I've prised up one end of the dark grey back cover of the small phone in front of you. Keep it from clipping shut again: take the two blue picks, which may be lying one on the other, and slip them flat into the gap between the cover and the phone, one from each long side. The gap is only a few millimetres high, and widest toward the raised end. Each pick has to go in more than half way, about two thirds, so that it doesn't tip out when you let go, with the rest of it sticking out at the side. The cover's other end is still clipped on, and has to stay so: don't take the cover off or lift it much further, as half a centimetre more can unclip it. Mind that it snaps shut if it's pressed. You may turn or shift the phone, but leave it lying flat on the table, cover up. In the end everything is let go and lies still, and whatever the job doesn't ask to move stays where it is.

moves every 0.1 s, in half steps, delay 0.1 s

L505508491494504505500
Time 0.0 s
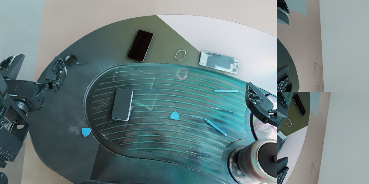C567 R575619316468525591594495535082e588639186 L434619331506524597600501494083e425651211

L508516483489510507500
L513520470481516512491
L514526462476518519491
L514524462478520521487e378446526
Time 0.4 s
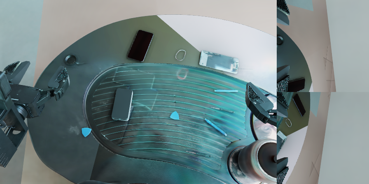C567 R575619316468525591594495535082e588639186 L437624327513535593599506484080e420649214

L509536459472520521491e353422519
L511542454468524522489e362412524
L512544448464526522492e370400525
L512546450466526522489e386394523
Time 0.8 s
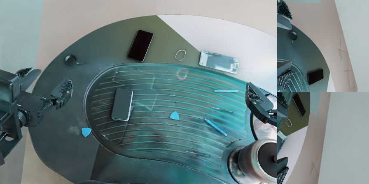C567 R575619316468525591594495535082e588639186 L441631319519552583594515469066e399637218

L513546458470524522492
L514546462472522521489
L516544464472522519492e444400535
L514542466472520519489e454402539
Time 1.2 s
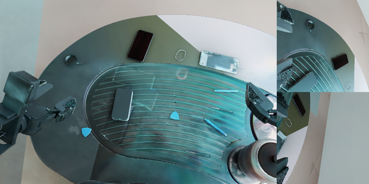C567 R575619316468525591594495535082e588639186 L444640310523571566584519450055e382618224

L510544465472520521492
L514544466472522519489
L514546466472522519492
L515546470474522519492e511460563
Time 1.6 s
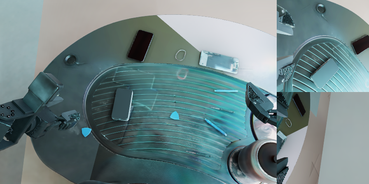C567 R575619316468525591594495535082e588639186 L447649302521586546573518434044e378605235

L514546468474522519495e515460563
L511546471474522519500
L513548470472522519500
L506528485485514512500
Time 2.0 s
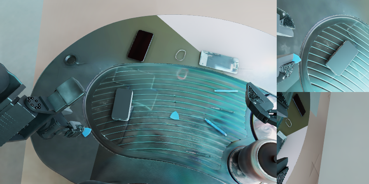C567 R575619316468525591594495535082e588639186 L450659295515596525559512420038e382599247

L503522488487512512500
L504528485483514512500e521462540
L506530485483514512500
L500516496493506509500
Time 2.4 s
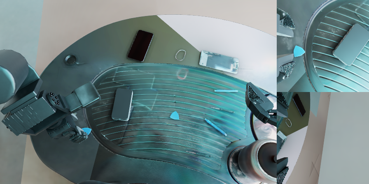C567 R575619316468525591594495535082e588639186 L451665292509599512550506414038e386593255

L499514494493506507500
L501516494491506507500e514480520
L502516496493506507500
L502514496494506505500
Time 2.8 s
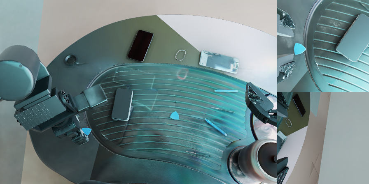C567 R575619316468525591594495535082e588639186 L452668290504600506546503411038e390589260

L501514494493506505500
L501514494493506505500
L502514496495506507500
L500508498496504504500e510476513
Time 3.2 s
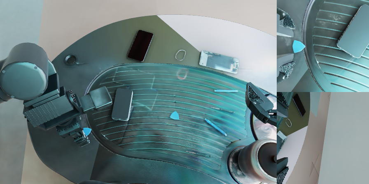C567 R575619316468525591594495535082e588639186 L452671289501600501542500409038e392588263

Le503478506
L496498502
hold
hold
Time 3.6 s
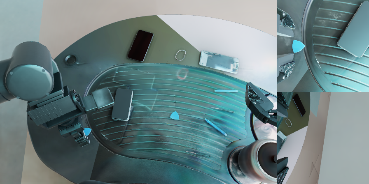C567 R575619316468525591594495535082e588639186 L452672289500600500541500409038e394585265

hold
hold
L500504500
L500510498500498500500
L500514496
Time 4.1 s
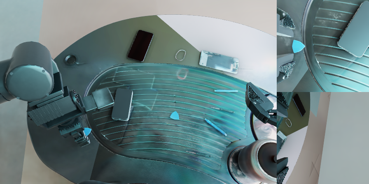C567 R575619316468525591594495535082e588639186 L452672289500600500541500409038e393585265

L499514494500496500500e498474500
L500512496e498466502
L494508501
L496508500
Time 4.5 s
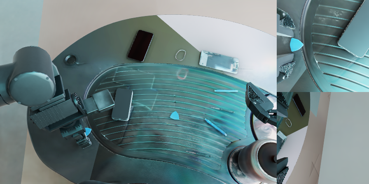C567 R575619316468525591594495535082e588639186 L453675288500600500543500410037e393582265

L500508500
L502508498e505474506
L502508498e505466506
L500500500
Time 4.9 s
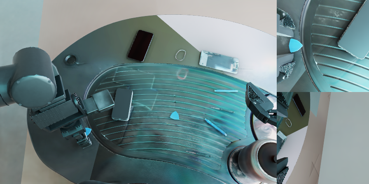C567 R575619316468525591594495535082e588639186 L452676288501600500543500410038e393580265

L500500500
hold
hold
hold
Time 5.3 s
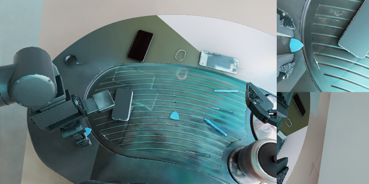C567 R575619316468525591594495535082e588639186 L452675288500600500543500410038e393581265

hold
L500498502500500500495
L500500502500500500495
L500500500500500498492
L500500500500500500492
L500500498500500500494
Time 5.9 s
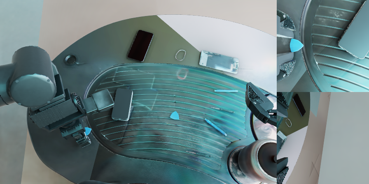C567 R575619316468525591594495535082e588639186 L452675288501600500543500410031e393581265

hold
hold
hold
L500500500500500500506
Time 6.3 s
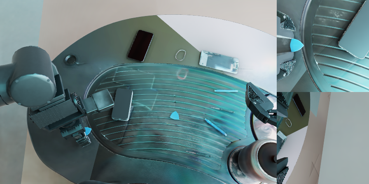C567 R575619316468525591594495535082e588639186 L452675288501600500543500410030e393580265

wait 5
L504490504500504500500
L507480507500508500500
L517466522502522500500
L526460533502532500500e525456521
L537470544504534498500e533448524
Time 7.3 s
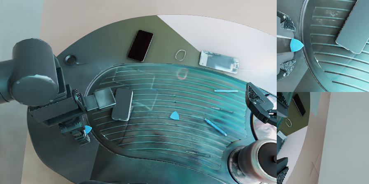C567 R575619316468525591594495535082e588639186 L454671290501600499533498406030e395578267

L532482549504536502500
L527494541502532502500
L526498535502526502500
L517502528502522502500e528462513
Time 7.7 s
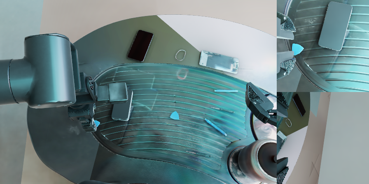C567 R575619316468525591594495535082e588639186 L461668299501600500510499401027e401570271

L510502519502512500514e519468508
L500500500500500500500
L500500500500500500496
L500500504500502500492
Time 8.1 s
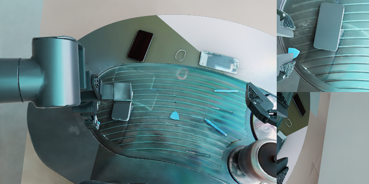C567 R575619316468525591594495535082e588639186 L463668301502600500503500400035e404566272

L500500504500502500495
hold
hold
hold
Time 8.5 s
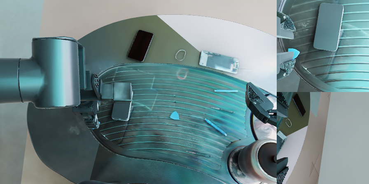C567 R575619316468525591594495535082e588639186 L463668301502600500502500400029e404566272

hold
L495500494502494500500
L490500487500488502500
L487502477498484500506
L488504479500482500506
L486506482500482500505e493496495
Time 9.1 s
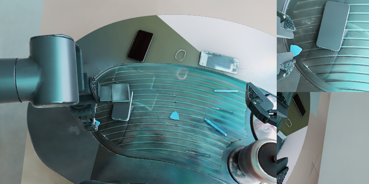C567 R575619316468525591594495535082e588639186 L461669298501600500511500401032e403567272

L495502489500490500500e502480498
L492506497500492502500
L496510498500492502500
L497514494500490500500
